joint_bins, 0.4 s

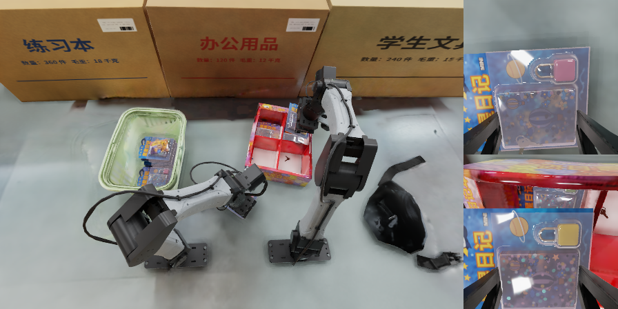R joints -11 110 98 -63 -12 94, 422 -242 152, 28 16 -95, -94 24 -24, 69. L joints -55 83 44 -41 -4 -15, 162 -7 46, 17 -11 -98, -64 -77 -2, 69. Camera -108 34 867, 49 -3 -87, -4 -100 1

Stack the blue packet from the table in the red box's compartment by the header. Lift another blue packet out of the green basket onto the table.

126 140 124 131 128 125 167 128 131 113 147 130 134 166
